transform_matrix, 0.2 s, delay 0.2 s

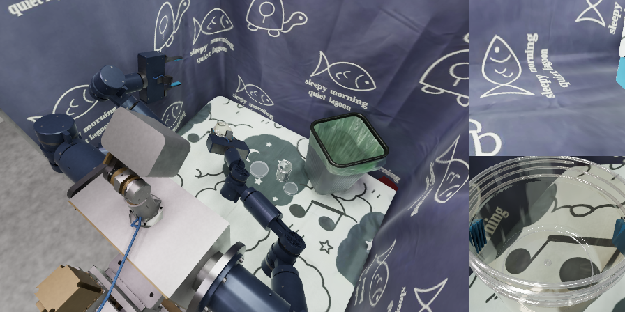R 485 226 160, 56 75 -37, 61 -67 -42, 79. L 457 397 418, 94 -1 -34, -34 -2 -94, 92. Camera -55 -262 1017, 46 35 -82, 61 -79 0
right matrix: 0.559 0.614 0.557 0.485 -0.010 -0.667 0.745 0.226 0.829 -0.422 -0.367 0.160; gripper: 0.079
left matrix: 0.002 -0.336 0.942 0.457 -1.000 -0.022 -0.006 0.397 0.023 -0.941 -0.336 0.418; gripper: 0.092

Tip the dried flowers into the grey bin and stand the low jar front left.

right matrix: 0.353 0.802 0.482 0.433 0.282 -0.583 0.762 0.247 0.892 -0.133 -0.432 0.086; gripper: 0.073
left matrix: 0.002 -0.335 0.942 0.457 -1.000 -0.022 -0.006 0.397 0.023 -0.942 -0.335 0.418; gripper: 0.091
